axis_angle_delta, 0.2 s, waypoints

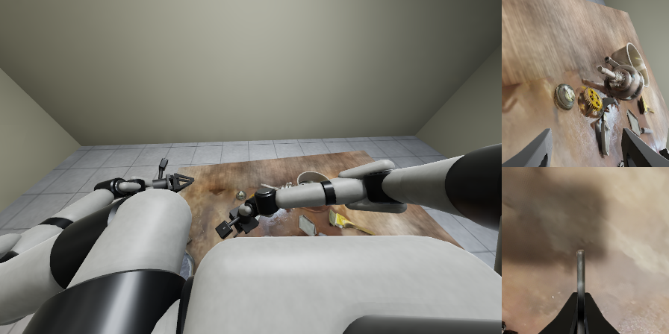R 289 102 81, -17 22 -96, 77 64 1, 4. L 464 321 181, 47 -82 -33, -34 -51 79, 44. Base. Camera 62 60 679, 70 0 -72, -1 -100 0

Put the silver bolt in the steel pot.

right position: 1.3 -1.6 3.2; rotation: -0.49 -0.49 -0.73 1.2; gripper: 0.0
left position: -0.1 -0.1 -0.1; rotation: -0.90 0.18 -0.39 0.9; gripper: 4.6
base: 0.0 0.0 0.0
